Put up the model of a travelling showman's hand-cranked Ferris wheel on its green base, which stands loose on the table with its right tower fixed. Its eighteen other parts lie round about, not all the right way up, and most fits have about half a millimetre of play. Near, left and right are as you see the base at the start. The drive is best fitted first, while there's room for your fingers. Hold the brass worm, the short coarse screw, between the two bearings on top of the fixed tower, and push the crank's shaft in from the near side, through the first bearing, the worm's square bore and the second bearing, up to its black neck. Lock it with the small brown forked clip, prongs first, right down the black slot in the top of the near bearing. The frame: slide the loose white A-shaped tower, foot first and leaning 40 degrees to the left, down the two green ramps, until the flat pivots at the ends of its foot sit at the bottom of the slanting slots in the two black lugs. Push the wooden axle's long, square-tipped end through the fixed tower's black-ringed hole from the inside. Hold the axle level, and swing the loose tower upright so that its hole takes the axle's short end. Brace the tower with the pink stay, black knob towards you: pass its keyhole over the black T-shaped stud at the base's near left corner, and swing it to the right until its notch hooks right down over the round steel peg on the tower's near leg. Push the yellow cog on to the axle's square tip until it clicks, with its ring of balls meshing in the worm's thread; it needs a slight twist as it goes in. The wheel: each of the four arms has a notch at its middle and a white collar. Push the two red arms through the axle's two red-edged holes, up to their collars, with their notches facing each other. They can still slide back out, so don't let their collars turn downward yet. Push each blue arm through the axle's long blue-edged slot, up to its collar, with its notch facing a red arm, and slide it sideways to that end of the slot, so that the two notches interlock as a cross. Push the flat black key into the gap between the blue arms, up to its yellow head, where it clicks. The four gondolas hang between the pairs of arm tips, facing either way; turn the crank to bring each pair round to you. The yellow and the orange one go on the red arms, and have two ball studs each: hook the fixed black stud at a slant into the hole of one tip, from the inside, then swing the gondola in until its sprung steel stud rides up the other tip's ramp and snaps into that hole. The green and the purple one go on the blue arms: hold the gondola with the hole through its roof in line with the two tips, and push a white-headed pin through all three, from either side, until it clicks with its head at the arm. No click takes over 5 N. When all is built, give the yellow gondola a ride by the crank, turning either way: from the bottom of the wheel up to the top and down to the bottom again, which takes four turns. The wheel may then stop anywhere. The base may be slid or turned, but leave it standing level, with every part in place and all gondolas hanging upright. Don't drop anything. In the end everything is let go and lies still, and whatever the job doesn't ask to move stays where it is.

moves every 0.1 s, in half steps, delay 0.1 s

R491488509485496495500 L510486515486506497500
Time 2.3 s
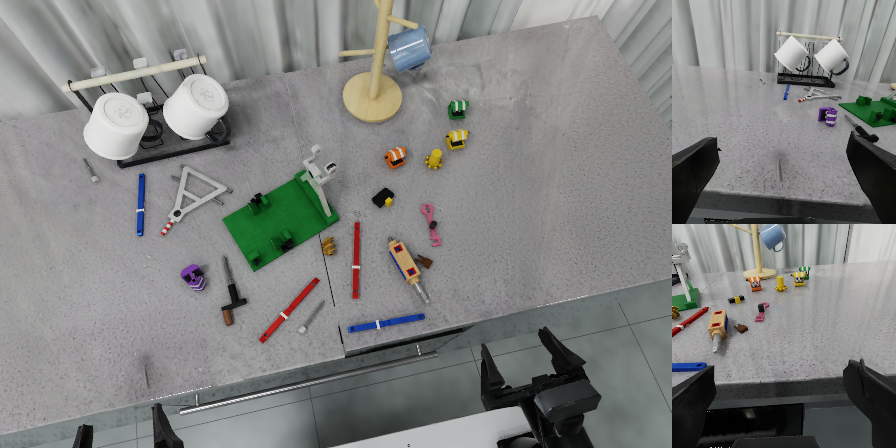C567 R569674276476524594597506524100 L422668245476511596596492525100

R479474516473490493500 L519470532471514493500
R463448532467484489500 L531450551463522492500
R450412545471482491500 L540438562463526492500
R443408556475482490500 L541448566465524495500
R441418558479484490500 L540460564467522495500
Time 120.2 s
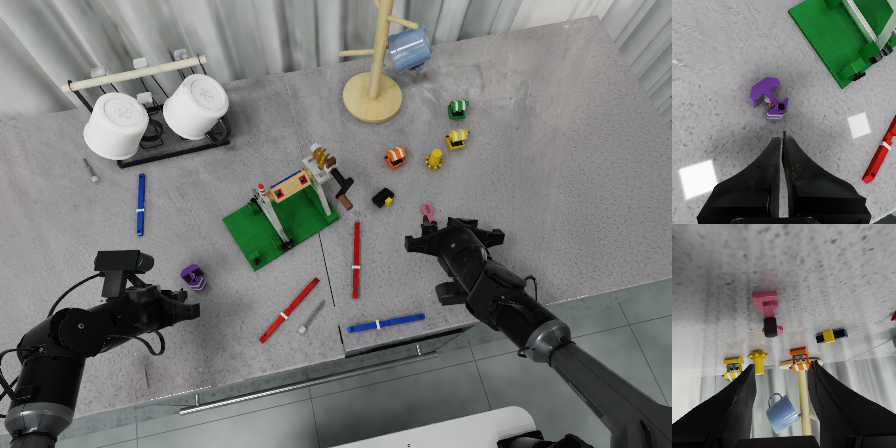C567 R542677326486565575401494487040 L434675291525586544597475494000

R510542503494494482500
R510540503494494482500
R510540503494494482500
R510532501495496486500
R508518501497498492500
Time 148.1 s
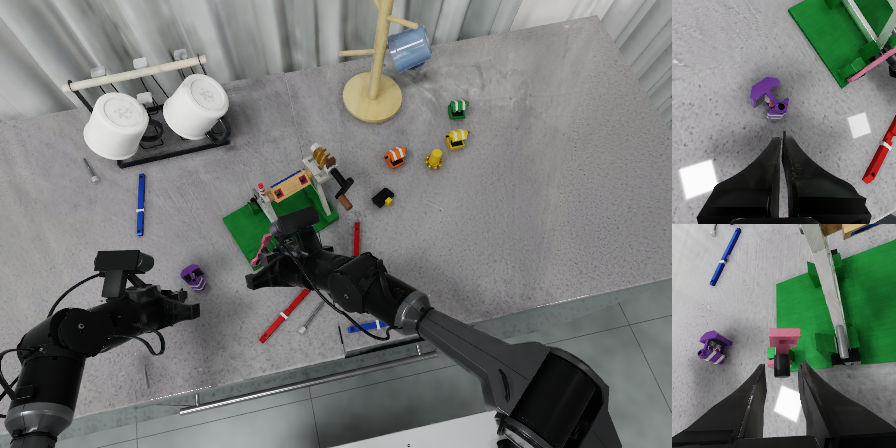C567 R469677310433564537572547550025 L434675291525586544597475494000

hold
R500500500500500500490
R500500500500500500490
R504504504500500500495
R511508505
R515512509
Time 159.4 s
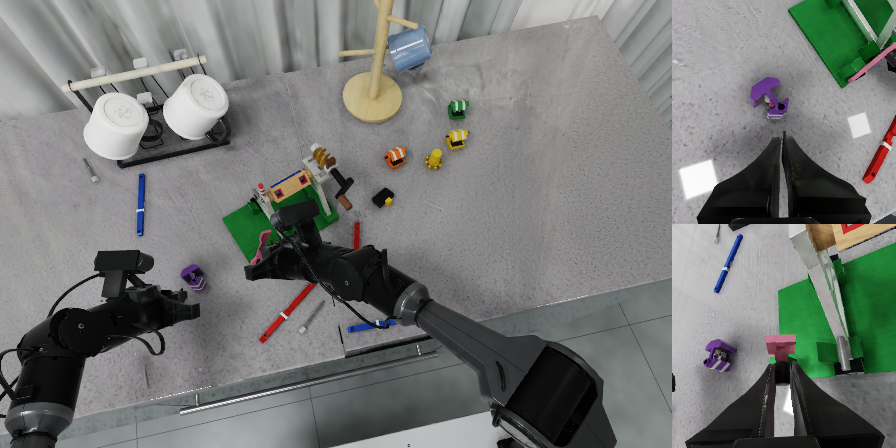C567 R467677312431563535571552547011 L434675291525586544597475494000

R500500500500500500490
R500500500500500498490
hold
hold
hold
hold
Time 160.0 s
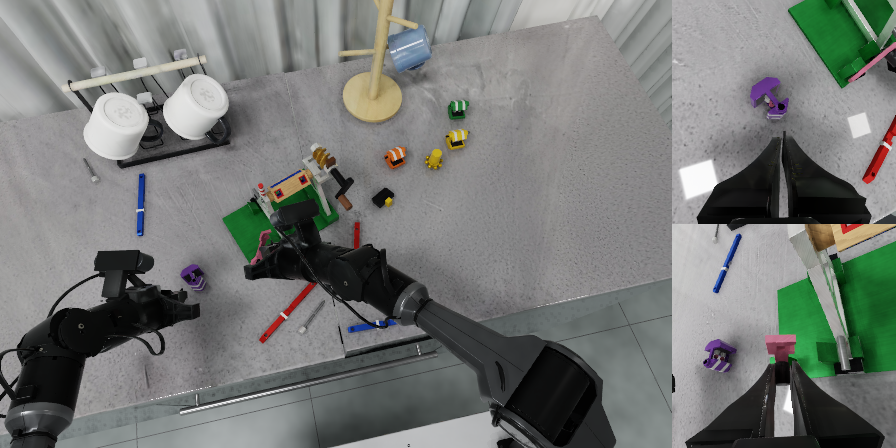C567 R467677312431564535571552547011 L434675291525586544597475494000

R500500498500498504490
R500500498501496510490
R500500498503496512490
R498500496504496516490
R497500494505500514490
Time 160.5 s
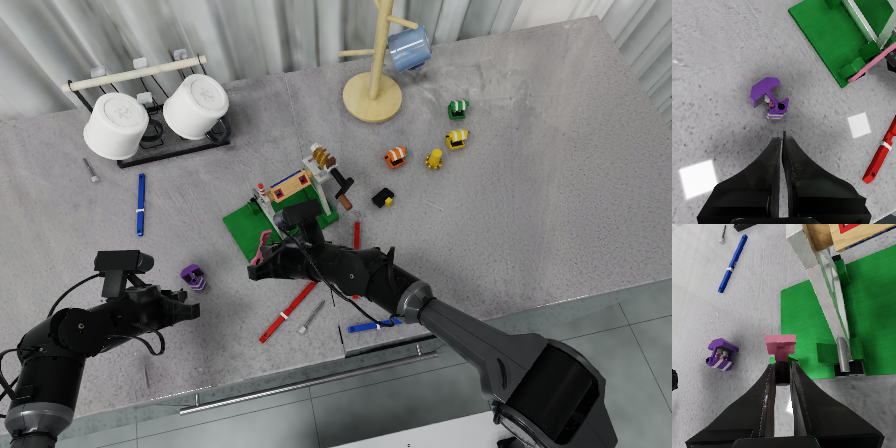C567 R468677312427560533568554550011 L434675291525586544597475494000

R495498492509504511490
R495498492511510507490
R497500492512512501490
R497500492512512497490
R497498490510508495490
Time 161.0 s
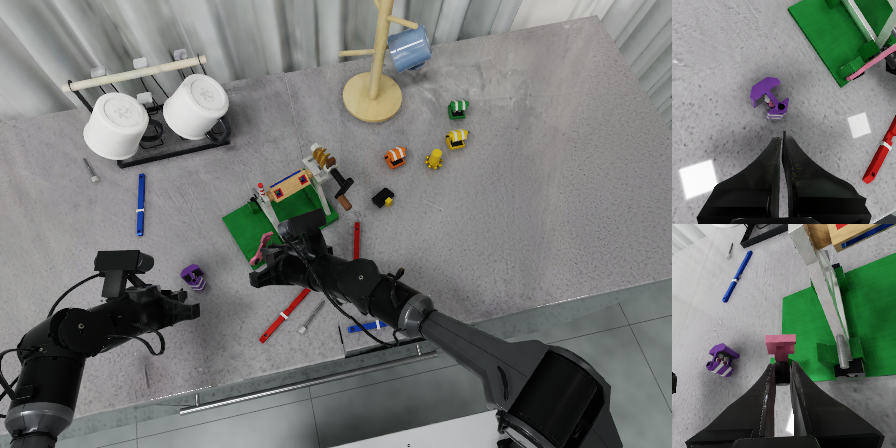C567 R468677312427554542568553551011 L434675291525586544597475494000

R497498492506504497490
R497498494
R497500494
R497500494
R497500494
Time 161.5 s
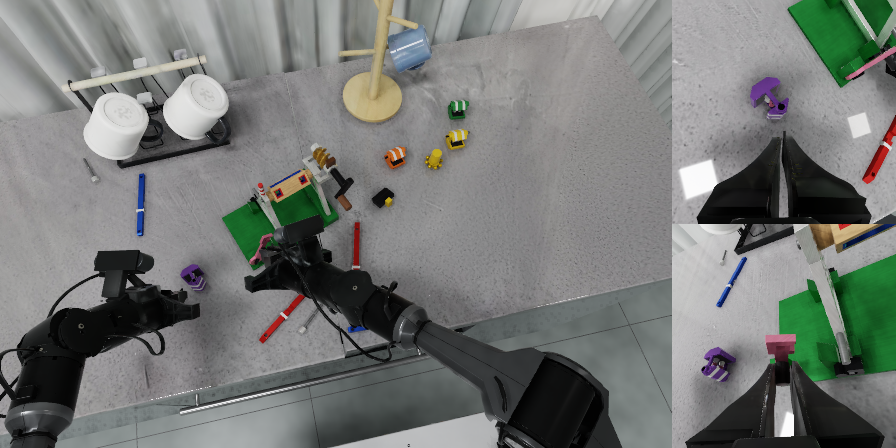C567 R467677311430554547572550549011 L434675291525586544597475494000

R497500494
R499500494
hold
R500500498498496500490
R500500498494494499490
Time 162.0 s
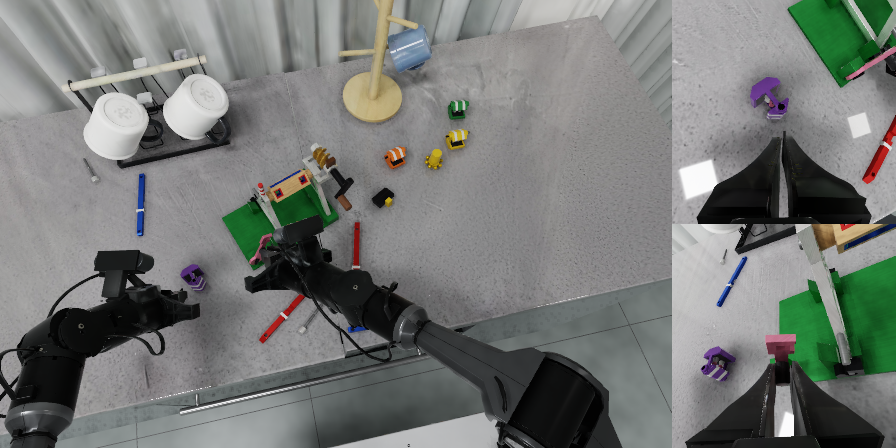C567 R467677311430554547572549550011 L434675291525586544597475494000

R498500498496494500490
hold
R498498498495498494490
R496498498497498492490
R496498498495500492490
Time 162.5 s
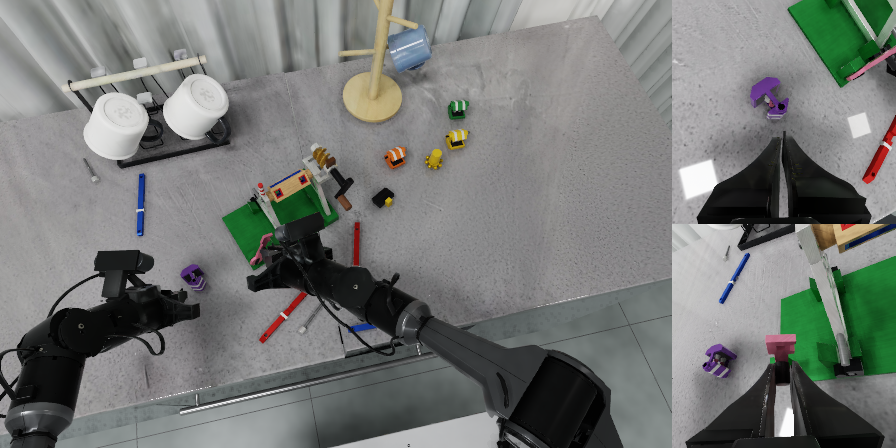C567 R468677311429555544570550551011 L434675291525586544597475494000

R496498500497502494490
R496500496504506500490
R495500494513510507490
R498502498511510511490
R498502502505506512490
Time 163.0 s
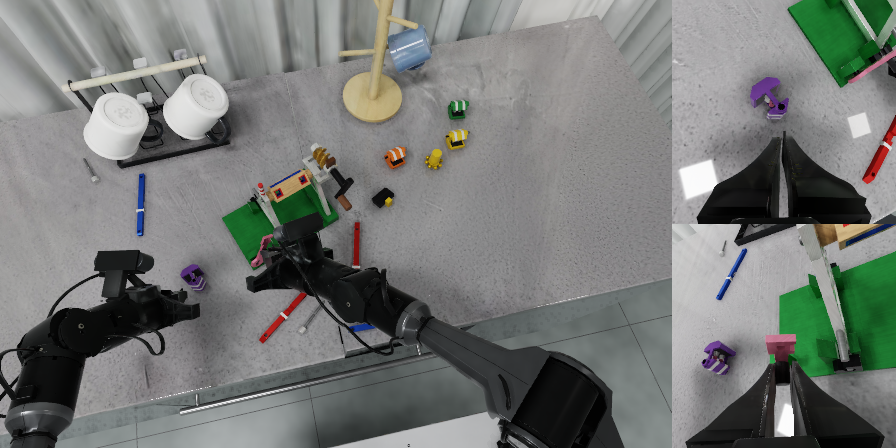C567 R468677311430556545571549550011 L434675291525586544597475494000

R496500500501506508490
R496502500501498508490
R496502500503500508490
R496502502501496508490
R496502502501494508490
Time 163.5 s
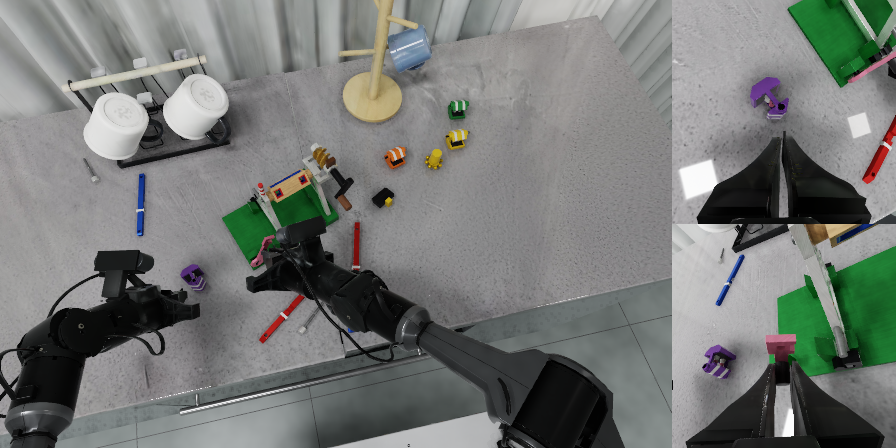C567 R468677311431555547572551547011 L434675291525586544597475494000

R496500502501494508490
R496500502499494506490
R496500504498496504490
R498500504
R498500504
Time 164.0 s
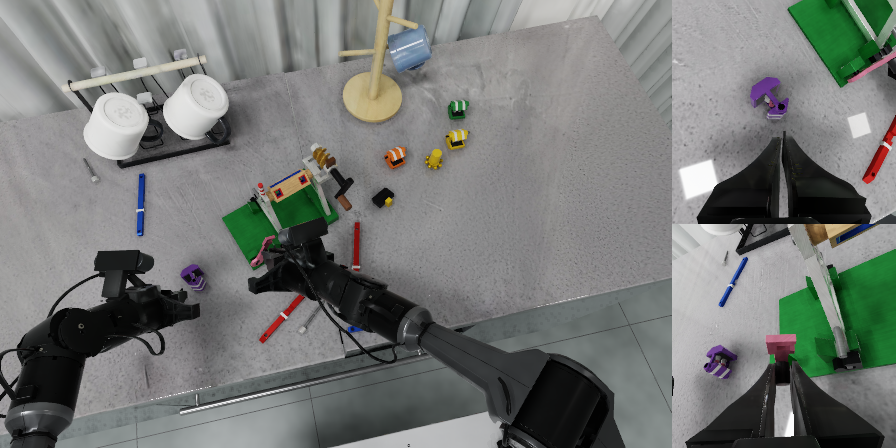C567 R468677311429553547571552548011 L434675291525586544597475494000

R498500504
R498500504
R498500504
R498500504
hold
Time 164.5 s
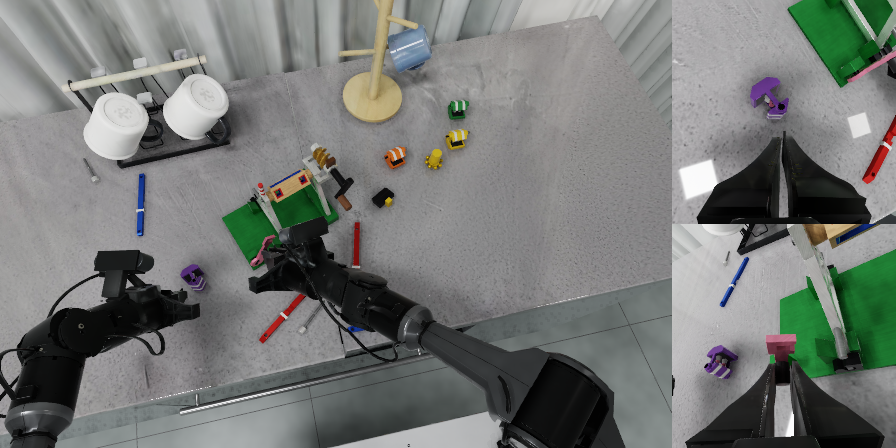C567 R468677311428552546570552549011 L434675291525586544597475494000

hold
hold
R498498502
R500498500502502500490
hold
R500498500504504500490
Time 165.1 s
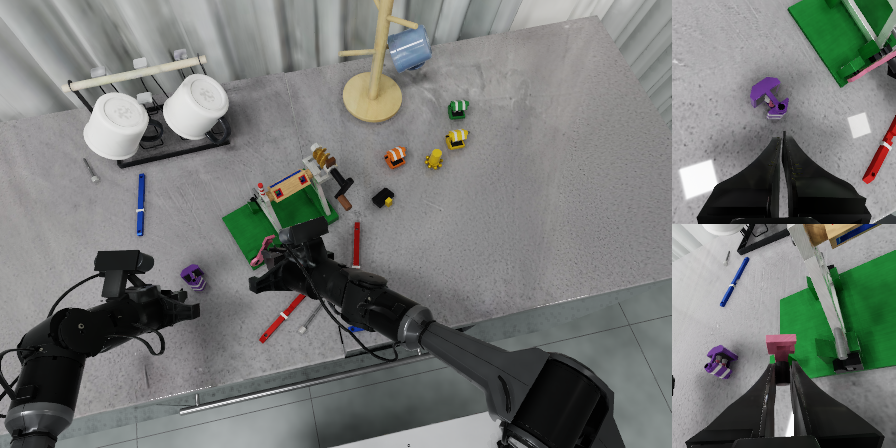C567 R468677311428552546570552549011 L434675291525586544597475494000

R500496500504504498490
R500498500506506495490
R500498500504504496490
R500498500504504496490
R498496504504504498490
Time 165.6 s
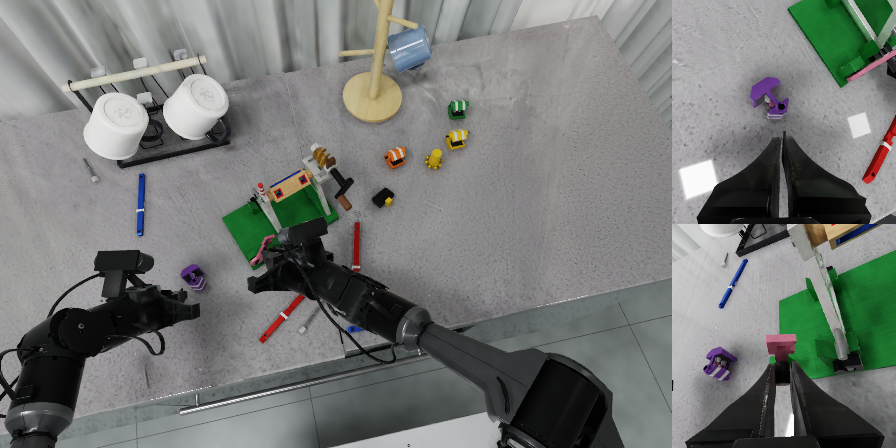C567 R468677311429552548571552548011 L434675291525586544597475494000

R497494508504504498490
R497494508
R499494506
R498496504
R498494502
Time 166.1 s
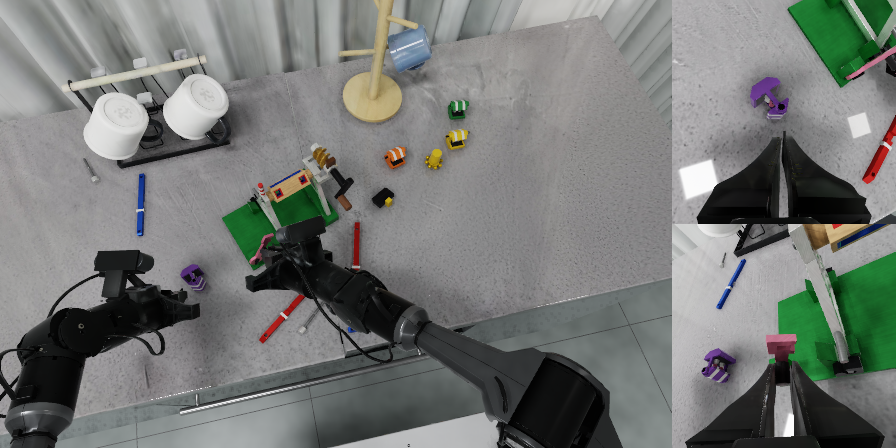C567 R468677311430553548572551548011 L434675291525586544597475494000

R498494502
R498496502
R498494502
R498494502
R498496502
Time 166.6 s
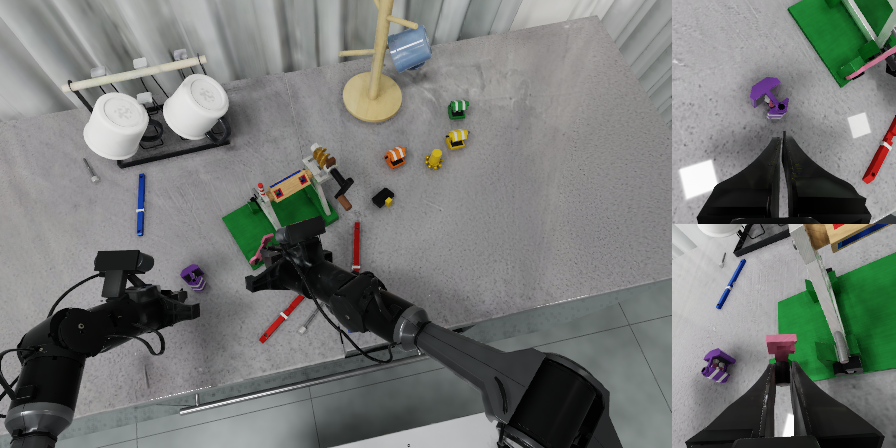C567 R468677311430553548572550548011 L434675291525586544597475494000

R498496502
R498496502
R498496502
R498496502
R498496500
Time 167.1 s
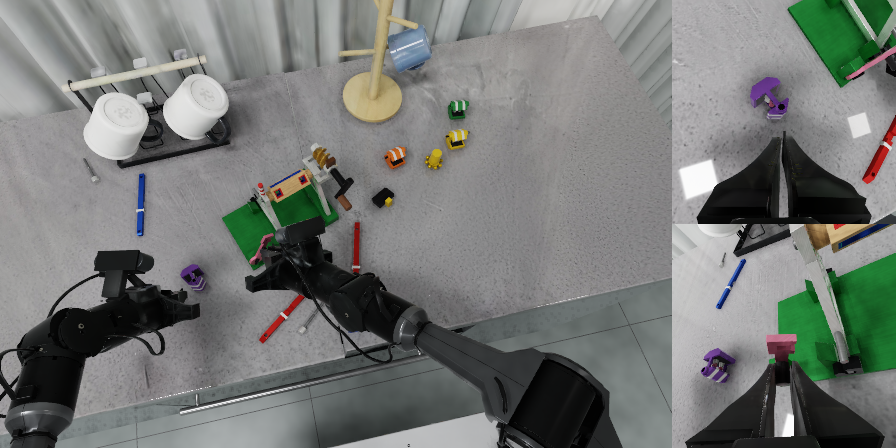C567 R468677311431553548572550548011 L434675291525586544597475494000

R498496500
R498496500
R498496500
hold
R498496500
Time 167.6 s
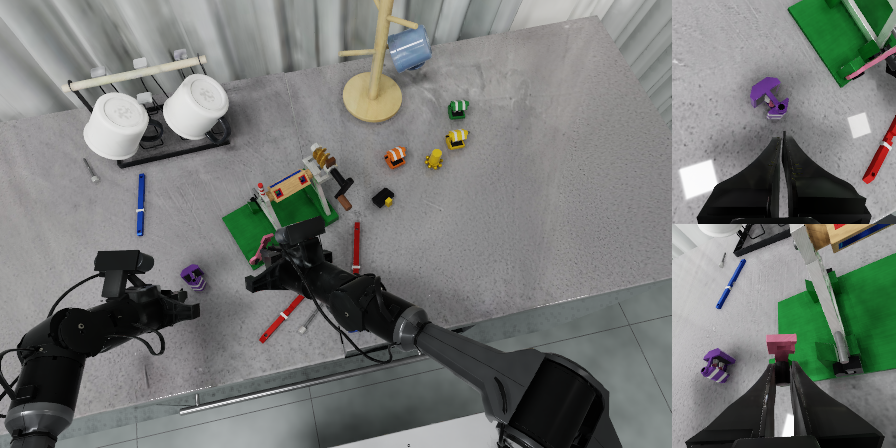C567 R468677311431553548572550548011 L434675291525586544597475494000

R498496500
R498496500
hold
hold
R498496500
